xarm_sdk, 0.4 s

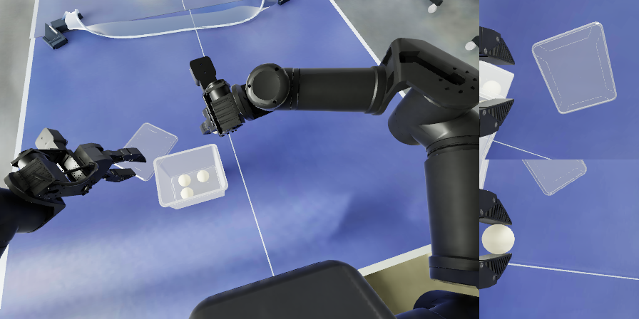R 541 -23 157, 42 10 -90, 19 -98 -2, 39. L 483 226 144, 27 -37 -89, 40 -80 46, 46. Camera 148 12 747, 41 -12 -91, -27 -96 0
right.set_servo_cartesian([541.0, -23.5, 157.4, -178.7, -25.4, 10.6])
right.set_gripper_position(306)
left.set_servo_cartesian([483.0, 226.4, 144.0, 152.8, -4.1, 28.8])
left.set_gripper_position(366)

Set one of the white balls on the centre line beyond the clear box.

right.set_servo_cartesian([581.6, -49.0, 117.4, -179.0, -30.1, 13.3])
right.set_gripper_position(277)
left.set_servo_cartesian([464.8, 165.5, 158.8, 157.4, -5.3, 18.1])
left.set_gripper_position(376)
